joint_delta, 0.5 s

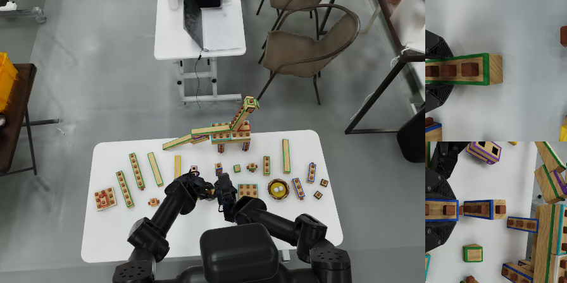R joints -30 -17 73 -71 -64 8 -46, 486 -23 62, 70 5 -71, 11 -99 4, 31. L joints -34 8 -46 -45 159 -12 52, 451 25 18, 4 -50 -87, 100 9 -1, 32. Camera 7 38 1464, 45 -2 -89, -7 -100 -1

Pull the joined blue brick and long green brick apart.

R497499495497494501500469 L503501497510498500503468
